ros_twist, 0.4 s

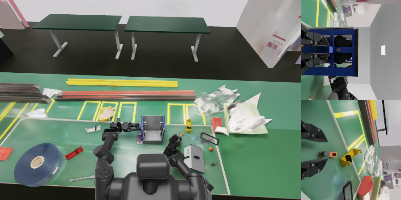R 498 -253 62, 75 -45 -48, -53 -85 -4, 46. L 523 112 193, 4 -100 5, -100 -4 0, 18. Camera -105 0 1324, 64 2 -77, 4 -100 1

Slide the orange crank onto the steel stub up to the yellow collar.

right_twist: {linear: {x: 0.023, y: -0.024, z: -0.010}, angular: {x: -0.03, y: 0.04, z: -0.09}}
right_gripper: {position: 0.046}
left_twist: {linear: {x: -0.001, y: -0.001, z: 0.000}, angular: {x: 0.00, y: 0.00, z: 0.00}}
left_gripper: {position: 0.003}
